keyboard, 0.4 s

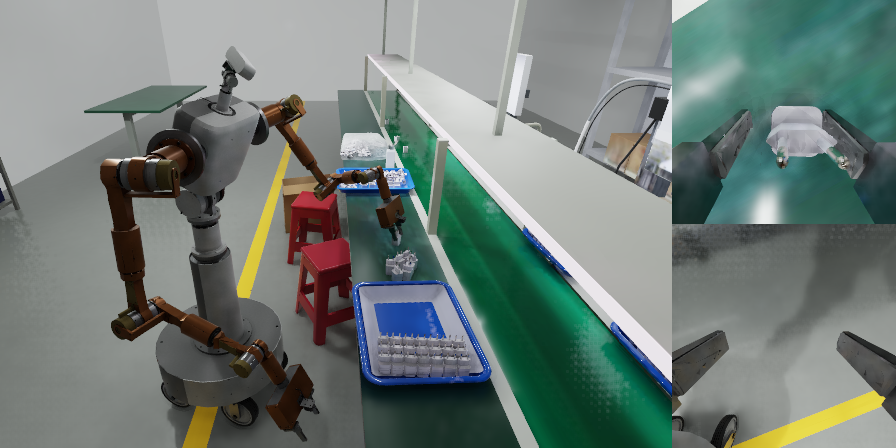R -78 1047 785, 46 87 -17, -32 -1 -95, 84. L 260 814 1504, 31 93 -18, -50 0 -87, 51. Base. Head 48 45. Camera 857, 0 45 89, 100 0 0

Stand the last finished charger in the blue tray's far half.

L> d1 f6 x51
